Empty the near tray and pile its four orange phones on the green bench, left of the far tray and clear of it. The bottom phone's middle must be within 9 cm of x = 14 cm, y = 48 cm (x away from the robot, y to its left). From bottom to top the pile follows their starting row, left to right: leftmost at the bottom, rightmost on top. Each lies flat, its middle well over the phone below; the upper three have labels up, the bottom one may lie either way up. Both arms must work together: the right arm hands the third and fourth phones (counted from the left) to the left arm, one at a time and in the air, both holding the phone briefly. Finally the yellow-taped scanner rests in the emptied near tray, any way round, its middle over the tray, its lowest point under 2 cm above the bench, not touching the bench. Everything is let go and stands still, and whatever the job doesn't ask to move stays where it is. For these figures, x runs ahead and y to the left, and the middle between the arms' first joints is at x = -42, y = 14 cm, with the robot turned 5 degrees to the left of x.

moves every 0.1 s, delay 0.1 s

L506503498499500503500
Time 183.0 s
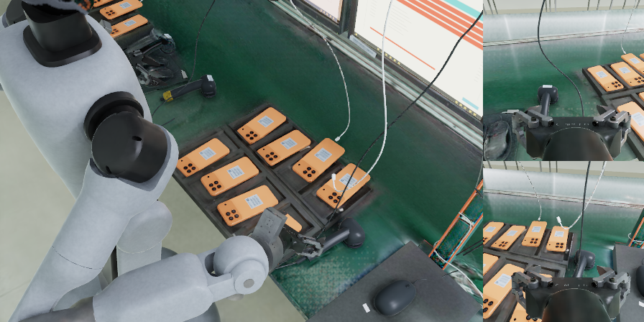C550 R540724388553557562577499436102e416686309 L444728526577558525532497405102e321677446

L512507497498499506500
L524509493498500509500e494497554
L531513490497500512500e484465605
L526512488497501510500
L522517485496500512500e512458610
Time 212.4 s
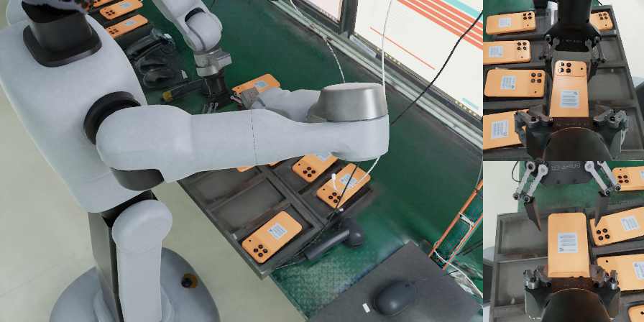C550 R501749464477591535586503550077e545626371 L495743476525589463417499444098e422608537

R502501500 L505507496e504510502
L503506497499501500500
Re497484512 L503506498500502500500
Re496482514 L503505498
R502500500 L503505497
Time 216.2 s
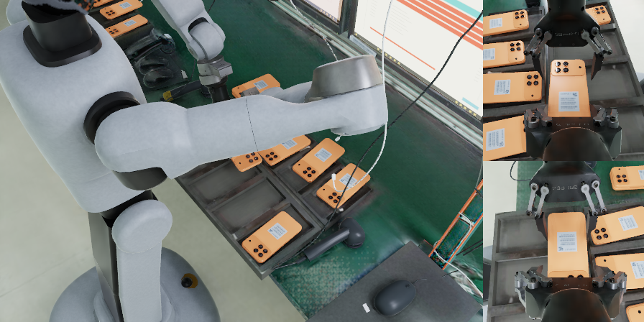C550 R502748463477591535587502550096e544618376 L496748475525589462414501449077e426612537

R508484484500502500500 L495501515500496500490
R503495490499504500500 L500500512500493500490
R500502485498508500500 L502500516500488499490
R503502482499512500500 L503500522500484499490
R502503477499514501500e499497481 L502501525499482499490
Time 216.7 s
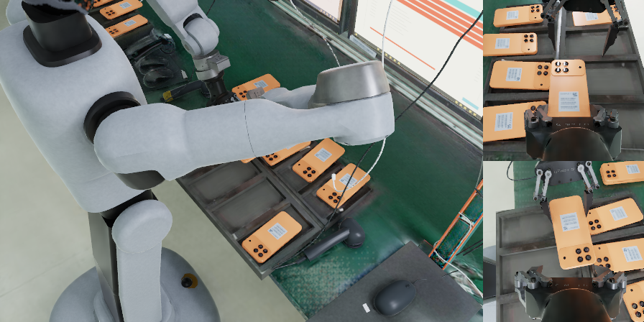C550 R507744456482591537592502540096e543614366 L496748484532589466424502435077e417614540

R501503476498515501500e498495483 L503501524499482498490e471515510
R502503475498515500500 L502501524499481499490e470517509
R502503475498515500500 L503500522499481499490
R501503475498515501500 L505499522499482498490
R501503476498515501500 L504500523499482498490
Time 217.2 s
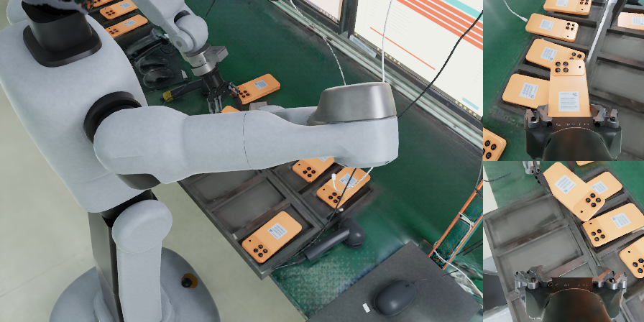C550 R509745444493592538599503513096e542615355 L499748498544587478450504413077e405619543

R501503476498515501500e497500483 L503501524499482498490
R500503476498515501500e497500484 L504500523500482498490
R502503476498515500500 L504500523499482498490
R502503476498516501500 L504500522499482498490e487513502
R501503476498516501500 L504500524499481498490
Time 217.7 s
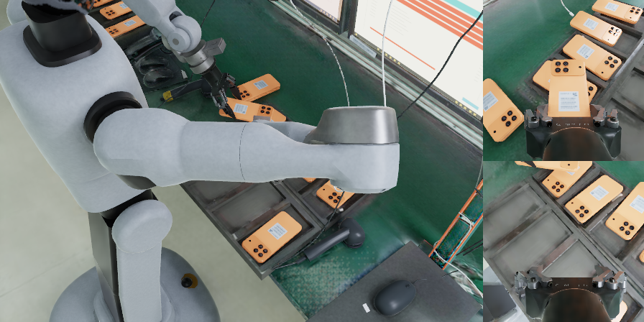C550 R512746434502593536599503487096e541616346 L500748510552585492479504402077e399623545

R501503476498515501500 L504500523499482499490
R500503476498515501495 L505500523499482498490
R501504476498516501495 L506500526500482498490
R500504476498515501495e493513475 L505502529500481498490
R501504475498515501500e492514474 L507503531500481498490e500514501
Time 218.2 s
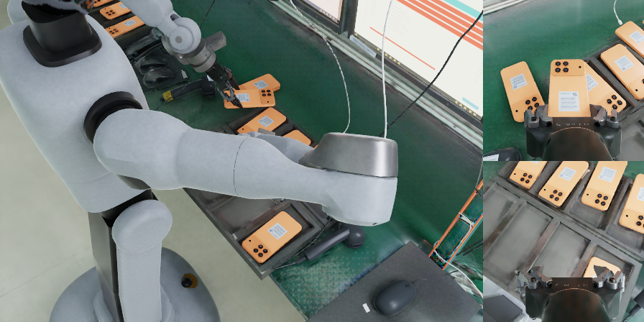C550 R514748422512594531592502460092e539620336 L502749523554584509513503401077e396628545

R500503478499515501500 L508505533500483498490e502515501
R500503479499514501500 L510506536500483498490
R499503484499509501500 L507505527500488499490
R500505483499509501500 L508506526500490499490
R502506481499510501500 L508508529500488499490
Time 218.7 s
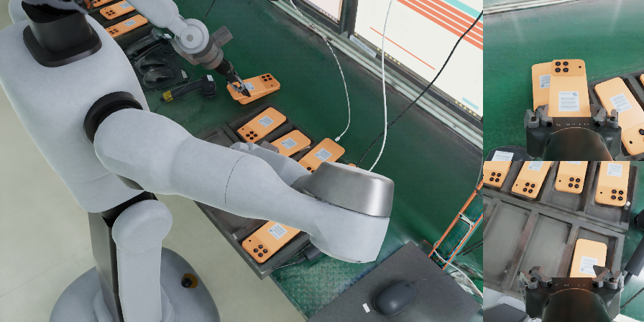C550 R516749412518595526579502439091e535625326 L506752538551583524541501409077e399634545

R500507481498509501500 L508507531500488499490
R501508483499507500500 L506511521500493499490e505512500
R500509485499505501500e492510485 L503514514501497500490e503513500
R500509486499504501500e492509486 L501515509
R502507490499503500500 L503510508
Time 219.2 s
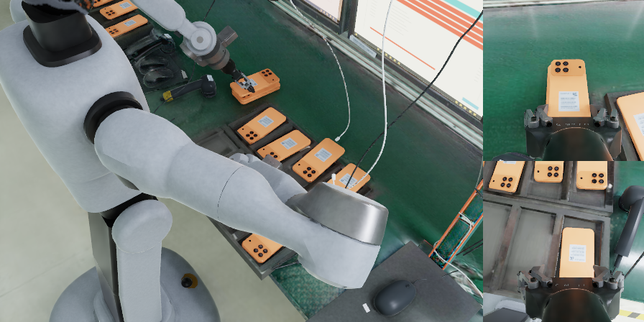C550 R517752404520595522572501431091e532628320 L508757547549582530551500414077e402638545

R501506491499503500500 L503507507500499499490
R501505492 L502506505
R501504493 L502506504
R500504494500502500500 L502505503
R500503495 L502505504
